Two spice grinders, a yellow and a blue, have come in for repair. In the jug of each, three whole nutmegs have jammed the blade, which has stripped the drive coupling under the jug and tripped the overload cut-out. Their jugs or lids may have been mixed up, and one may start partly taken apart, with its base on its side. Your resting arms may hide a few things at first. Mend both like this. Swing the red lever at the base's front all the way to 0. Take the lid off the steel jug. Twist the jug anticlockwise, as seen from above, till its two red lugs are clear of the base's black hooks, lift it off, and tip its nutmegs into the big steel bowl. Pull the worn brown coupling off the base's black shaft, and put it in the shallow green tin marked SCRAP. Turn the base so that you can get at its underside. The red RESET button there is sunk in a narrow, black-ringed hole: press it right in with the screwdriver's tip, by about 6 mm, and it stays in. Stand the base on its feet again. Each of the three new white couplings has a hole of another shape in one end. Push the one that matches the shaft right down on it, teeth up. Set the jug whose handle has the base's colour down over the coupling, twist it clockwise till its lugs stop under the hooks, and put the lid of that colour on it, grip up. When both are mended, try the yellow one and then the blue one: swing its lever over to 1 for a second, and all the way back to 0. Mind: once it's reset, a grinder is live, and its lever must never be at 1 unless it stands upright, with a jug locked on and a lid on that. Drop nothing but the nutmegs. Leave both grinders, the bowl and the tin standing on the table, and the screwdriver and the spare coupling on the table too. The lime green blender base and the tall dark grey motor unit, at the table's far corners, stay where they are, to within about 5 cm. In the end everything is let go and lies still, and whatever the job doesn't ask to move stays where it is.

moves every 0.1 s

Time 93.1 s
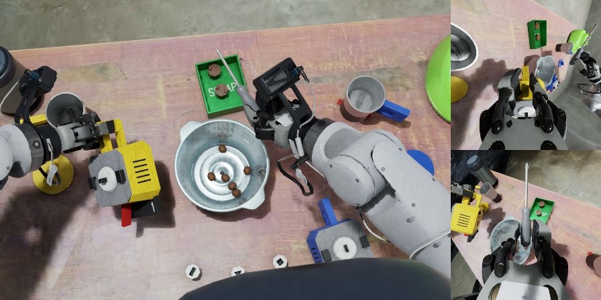C578 R510723320436555554573520566025e605690228 L451728311560569540574433504015e388654217

R502501500529474473490 L495478507505497484490
R501499501529473472490 L495478507505498484490
R502500502529474472490 L495478507505498484490
R502500502530474472490 L495478507505498484490
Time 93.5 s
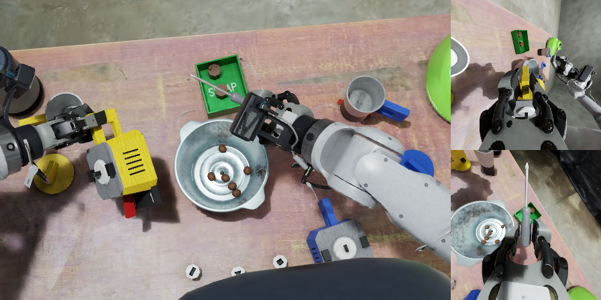C578 R510724320436555554539463584025e611684235 L449719313573550546557418500015e388655214

R502501501530474472490 L495478506505498484490
R502501500529474472490 L495478507505499483490
R502500501529474472490 L496478506505499483490e506514498
R502499501529474472490 L496478507505499483490
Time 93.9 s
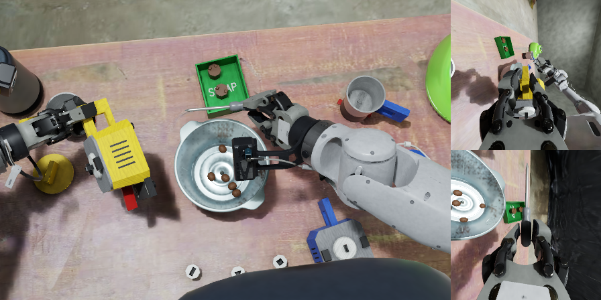C578 R511724320437555555487423563025e615677240 L448711315582528550536407493015e389658213

R493486498522480489490 L496477507505499483490
R484473496513486505490 L496477508505499483490
R482469496510489510490 L496476508505499483490
R482468495509489510490 L496477507505499483490
